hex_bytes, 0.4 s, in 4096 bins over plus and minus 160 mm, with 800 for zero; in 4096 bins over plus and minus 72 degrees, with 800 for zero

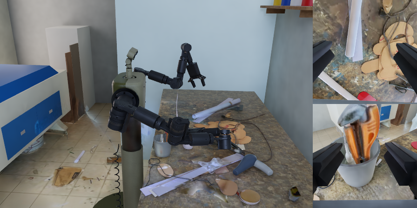R 103 741 1494, -74 34 58, 62 2 78, 57. L 345 624 2113, 38 92 -2, 72 -31 -62, 78. Base. Camera 887, 0 34 94, 100 0 0

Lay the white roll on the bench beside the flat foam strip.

8917FA7368037FB801406800800800800800800000800800800
